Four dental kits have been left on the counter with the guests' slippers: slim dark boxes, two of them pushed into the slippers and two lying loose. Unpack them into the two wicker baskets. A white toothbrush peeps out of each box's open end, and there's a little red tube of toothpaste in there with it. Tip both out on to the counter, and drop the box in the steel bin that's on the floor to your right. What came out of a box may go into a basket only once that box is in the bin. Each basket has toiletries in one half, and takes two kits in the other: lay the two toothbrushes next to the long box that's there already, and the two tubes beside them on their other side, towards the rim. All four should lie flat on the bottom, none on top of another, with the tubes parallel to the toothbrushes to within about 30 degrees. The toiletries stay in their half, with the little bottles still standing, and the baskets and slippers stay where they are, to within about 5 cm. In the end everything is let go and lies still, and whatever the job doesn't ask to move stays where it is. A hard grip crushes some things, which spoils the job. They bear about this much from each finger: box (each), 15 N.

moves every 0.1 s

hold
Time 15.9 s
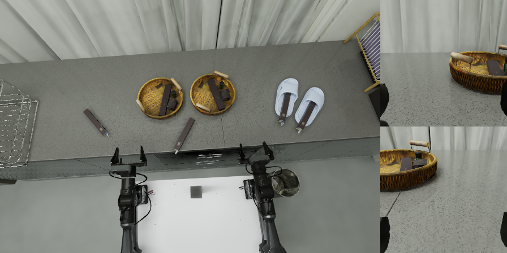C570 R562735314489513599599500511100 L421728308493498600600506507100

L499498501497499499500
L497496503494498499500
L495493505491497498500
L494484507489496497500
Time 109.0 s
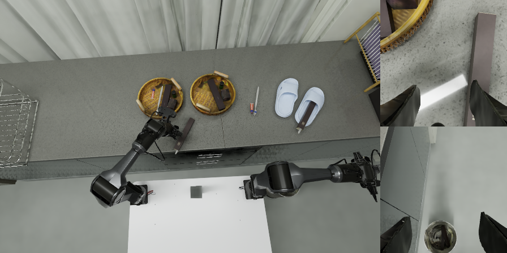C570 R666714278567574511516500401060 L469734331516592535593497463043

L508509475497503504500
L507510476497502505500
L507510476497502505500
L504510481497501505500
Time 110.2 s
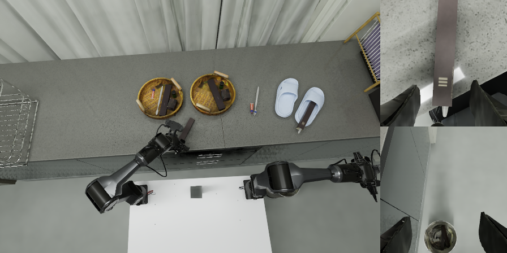C570 R666714278567574511516500401060 L476737316518593531591497458043

L499511499499500505500
L498510500499500505500
L498509501499500505500
L497509502499500505500
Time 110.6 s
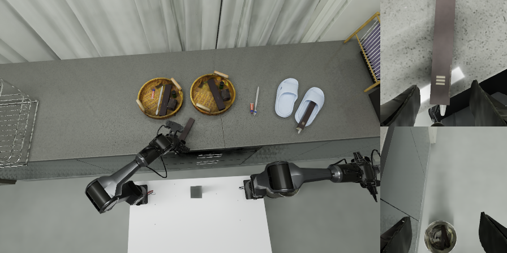C570 R666714278567574511516500401060 L476737316518593531591497458043

L497509502499500505500
L497509502499500505500
L497509501499500504500
L498507501499500503500
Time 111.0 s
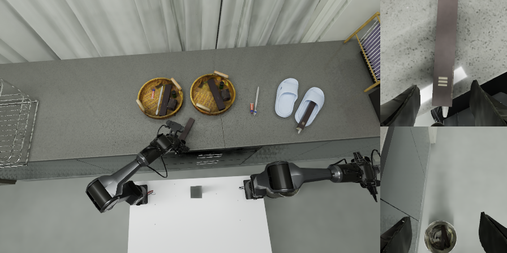C570 R666714278567574511516500401060 L476738316516594532591499458043

L498505500
L499504500
L499502499
hold
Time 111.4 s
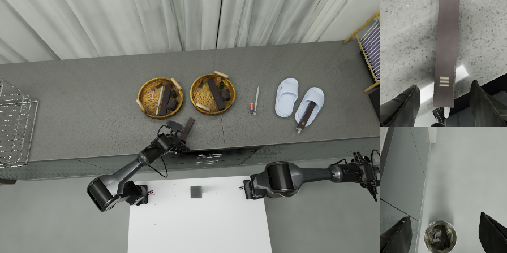C570 R666714278567574511516500401060 L475739316515594531591500458043

hold
hold
L502509504
L504518508500501500500
L505523511
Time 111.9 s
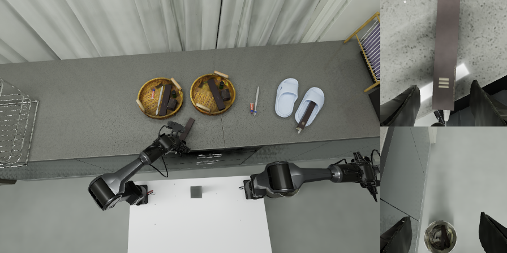C570 R666714278567574511516500401060 L476743317514594530591500458043

L505522512
L505518511
L504511509
L503508508
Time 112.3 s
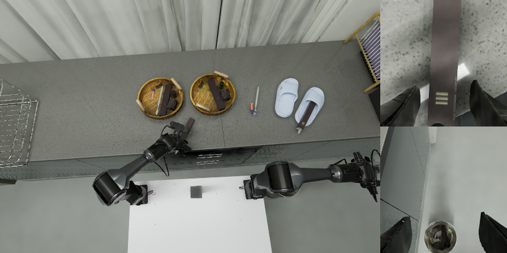C570 R666714278567574511516500401060 L477749319514595529590500457043

L502507508501501499500
L502507507
L502507507
L502507506
